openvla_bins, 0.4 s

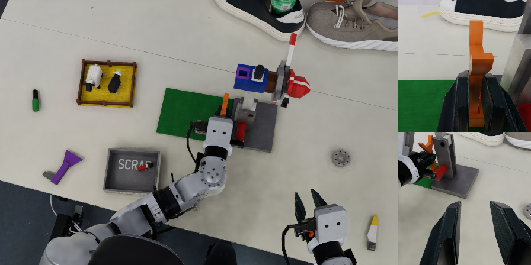R 203 122 798, -19 -77 61, 98 -18 7, 27. L 55 -50 933, 18 -86 48, 98 18 -4, 10. Camera 947, 0 -29 -96

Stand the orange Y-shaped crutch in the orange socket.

128 128 128 128 128 128 86 127 131 136 123 125 127 0
